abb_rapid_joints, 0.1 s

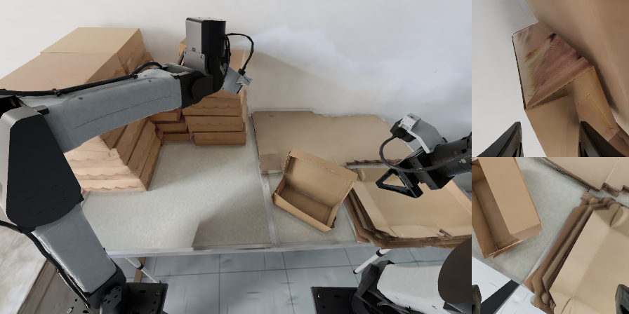R joints -39 71 70 -80 -28 -70, 216 -346 211, 40 28 -87, 56 -83 -1, 94. L joints -33 101 90 -1 -40 116, 495 81 359, 98 14 -15, -20 53 -82, 40. Camera -82 -12 572, 69 4 -72, 3 -100 -3
T_ROB_R: MoveAbsJ [-38.7,71.0,69.9,-80.2,-28.0,-70.2], vmax, fine, tool0;
T_ROB_R: g_MoveTo 94.1;
T_ROB_L: MoveAbsJ [-32.9,100.9,90.4,-1.0,-40.5,116.0], vmax, fine, tool0;
T_ROB_L: g_MoveTo 39.9;

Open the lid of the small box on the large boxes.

T_ROB_R: g_MoveTo 93.9;
T_ROB_L: MoveAbsJ [-33.3,100.6,90.4,-1.4,-40.9,115.9], vmax, fine, tool0;
T_ROB_L: g_MoveTo 47.6;
